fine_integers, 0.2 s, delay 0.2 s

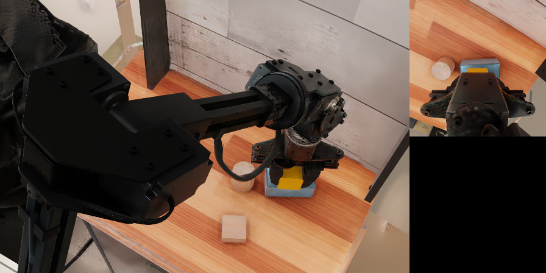R 328 -99 52, -2 1 -100, 44 -90 -1, 28. Camera 29 -154 631, 43 25 -86, 50 -86 0
32790,-9906,5205,-30506,-7072,205,2770

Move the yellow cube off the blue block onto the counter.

30420,-11584,6530,-31192,-3353,46,1668
